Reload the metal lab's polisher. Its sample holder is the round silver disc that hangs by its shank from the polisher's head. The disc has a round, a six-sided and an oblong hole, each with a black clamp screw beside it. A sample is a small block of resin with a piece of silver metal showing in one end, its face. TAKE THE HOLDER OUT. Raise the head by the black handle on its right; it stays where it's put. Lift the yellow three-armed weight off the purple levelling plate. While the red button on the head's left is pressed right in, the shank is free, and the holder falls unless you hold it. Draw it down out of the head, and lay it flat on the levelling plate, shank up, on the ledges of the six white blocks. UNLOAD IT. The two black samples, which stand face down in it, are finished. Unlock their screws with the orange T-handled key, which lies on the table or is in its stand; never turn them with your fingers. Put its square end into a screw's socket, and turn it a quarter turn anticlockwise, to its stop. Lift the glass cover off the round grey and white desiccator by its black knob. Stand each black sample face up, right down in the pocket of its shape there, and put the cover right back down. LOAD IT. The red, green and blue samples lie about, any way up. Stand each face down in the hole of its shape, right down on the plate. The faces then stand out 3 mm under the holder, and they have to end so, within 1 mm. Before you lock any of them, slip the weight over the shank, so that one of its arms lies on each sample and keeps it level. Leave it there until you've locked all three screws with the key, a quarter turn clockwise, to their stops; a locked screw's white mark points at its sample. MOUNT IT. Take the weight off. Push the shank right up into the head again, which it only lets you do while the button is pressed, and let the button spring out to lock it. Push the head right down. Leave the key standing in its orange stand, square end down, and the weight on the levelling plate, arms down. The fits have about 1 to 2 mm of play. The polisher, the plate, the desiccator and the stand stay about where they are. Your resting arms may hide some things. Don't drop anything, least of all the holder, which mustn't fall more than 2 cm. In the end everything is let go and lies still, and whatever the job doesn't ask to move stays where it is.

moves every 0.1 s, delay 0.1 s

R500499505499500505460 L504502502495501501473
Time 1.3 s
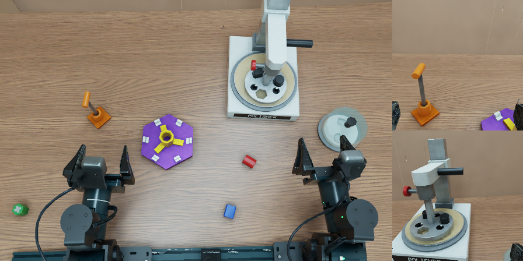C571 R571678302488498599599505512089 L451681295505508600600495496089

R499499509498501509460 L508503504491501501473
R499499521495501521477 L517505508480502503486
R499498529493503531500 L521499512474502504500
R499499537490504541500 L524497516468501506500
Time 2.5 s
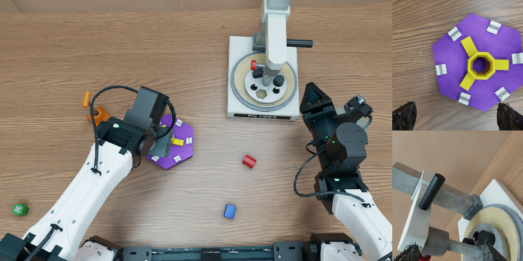C571 R569677336493515599541591489046 L477694307503597526599502483063

R494482548498504544500 L522521515491502497500
R494488544499502532500 L515517509496501497500
R494490542500501523500 L512511510500500497500
R495489533502500514500 L509504508501500497500
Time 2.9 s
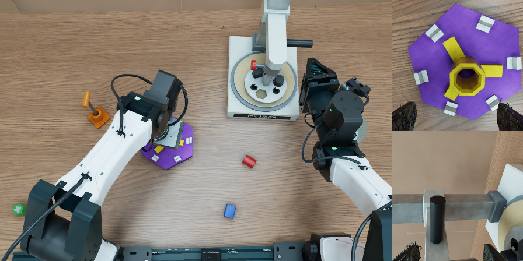C571 R568676350492518598507598483046 L480701310504599516598499482063

R496488526503500509500 L507501505
R497487516504500505500 L506500503
R497487511504500503500 L506500503
R497487508504500502500 L506500504
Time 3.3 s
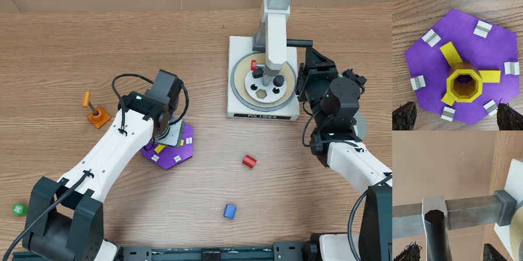C571 R568676355492518598501598482046 L481702311504598517598499482063

R497487508504500502500 L505500504
R497487508504499502500 L505500504
R497487508504499502500 L505500504
R497487508504499502500 L505500504
R498487508504500501500 L505500504
R497488508504500501500 L505500504
R497488507504499501500 L505500504
R497488507503499501500 L505499503
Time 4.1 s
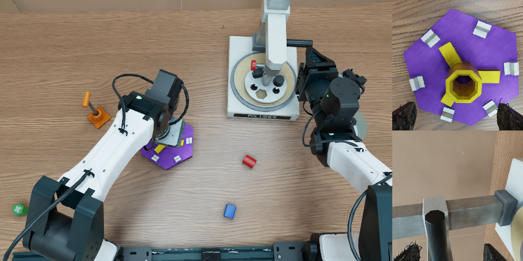C571 R568676355492517598501599483046 L481702311505599516598498482063

R497488507503499501500 L504498503
R497487507504500501500 L503497503
R497488507503500501500 L503497503
R497488507503499501500 L503497503
R497488507503499501500 L503497503
R497488507503499501500 L503497503
R497488507503499501500 L503497503
R497488507503499501500 L502497503
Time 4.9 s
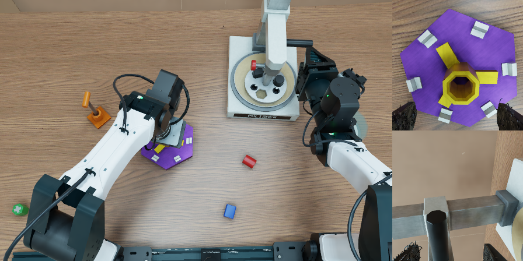C571 R568676355492517598501599483046 L482702311505598516598498482063

R497489507503500501500 L501498502
R498489507503500501500
R498489507503500501500
R497489507503499501500
R497489507503499501500
R497489507503499501500
R496489507503499501500 L500503501
R495489508503499501500 L500506501
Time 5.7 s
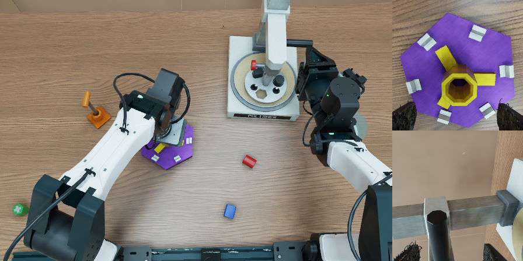C571 R568675356492516598501599484046 L482702312506598517598497482063

R494491507503498501500 L500514501
R492494507 L500522499
R493493506 L498528495
R494492505 L496532490495499502500
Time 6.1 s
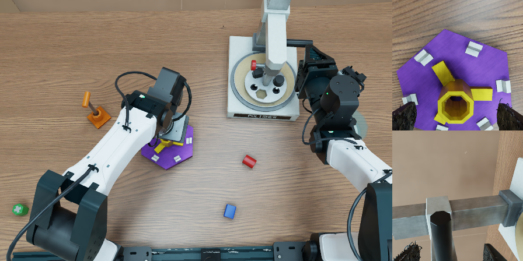C571 R567675356491516598501599484046 L484705315507597521598496482063

R496491505 L496528490496499502500
R496491505 L496523490496499502500
R496491505 L496518490496499502500
R496491505 L496515490496500502500
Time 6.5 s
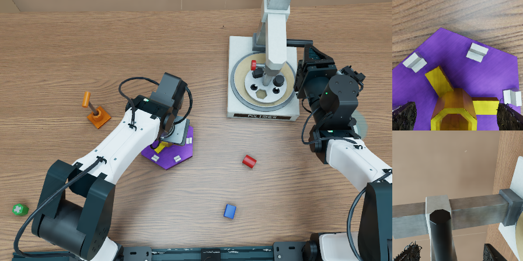C571 R567675356491516598501599484046 L484710315507598520598496483063

R496492504 L495512490497500502500
R496492504 L495511489497500502500
R497494503 L495510489497500502500
R497495503 L495509489497500502500
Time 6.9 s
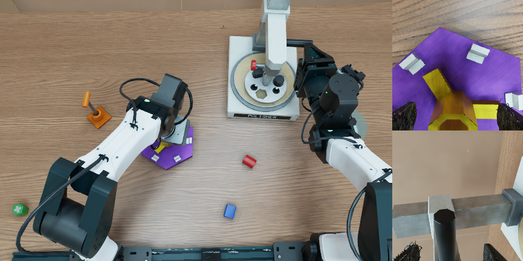C571 R566674357491515598501599485046 L484711315507598520598496483063

R497495503 L495508490497500501460
R497495503 L495508490497500501460
R498495503 L495508490497500501460
R498495503 L496508490497500501465
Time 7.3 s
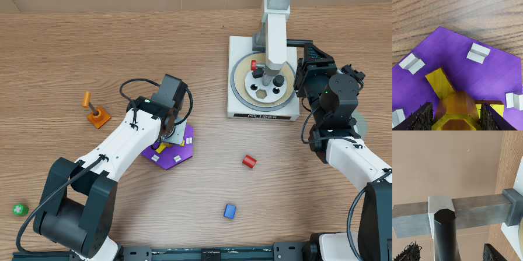C571 R566674357491515598501599485046 L484711315507598520598497483036

R498497502 L495508490497500501465
R498497502 L495508490497500501465
R498497502 L496508490497500501490
R498497502 L495508490497500501490
R498498501 L495508490497500501490
R498498501 L496508490497500501490
R499498501 L496508490497500501490
R499498501 L496508490497500501490
R499498501 L498492496500500500490
R499498501 L500477502504500499490
R499498501 L499466503504500499490
R499498501 L499456507505500498490
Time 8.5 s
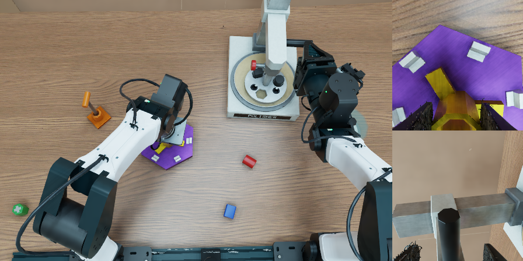C571 R566673357491514599500599486046 L483711313505598517599497483036

L495452525508500497490
L491453539509500497490
L479468554507500498490
L471488563504501501490
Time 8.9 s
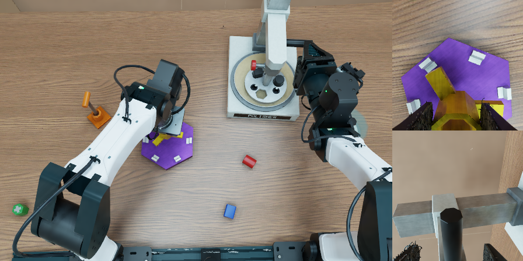C571 R566673358490514599500599486046 L482699323508597522599495485036

L467505565501502502490
L467509562499504503490
L474508553501504501490
L479508546503504501490
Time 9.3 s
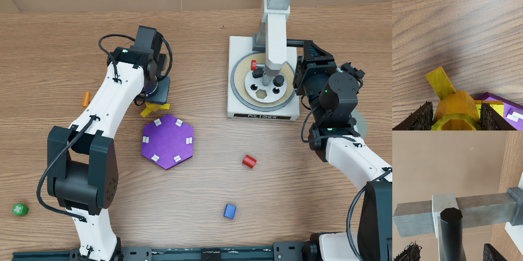C571 R566673358490514599500599486046 L471705343506598519599497486036

L487511528502504500490
L493514517502503500490
L496513509502503500490
L497511506
